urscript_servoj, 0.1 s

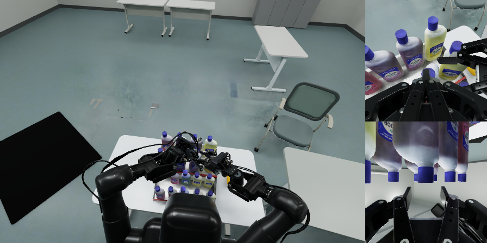R joints 116 -44 -36 108 -63 -13 2, 450 -57 365, 63 70 -34, -74 67 0, 53. L joints -137 20 29 -89 17 -24 23, 448 -22 401, 61 -38 -70, -52 -85 0, 0. Camera -42 8 1223, 65 4 -76, 9 -100 3
servoj([2.0273, -0.7692, -0.6370, 1.8852, -1.0939, -0.2309, 0.0319]) # right
rq_move(101) # right
servoj([-2.3997, 0.3465, 0.4984, -1.5563, 0.2907, -0.4202, 0.4030]) # left
rq_move(255) # left

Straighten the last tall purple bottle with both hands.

servoj([2.0265, -0.7706, -0.6365, 1.8852, -1.0965, -0.2349, 0.0297]) # right
rq_move(96) # right
servoj([-2.4002, 0.3431, 0.4979, -1.5603, 0.2888, -0.4193, 0.4051]) # left
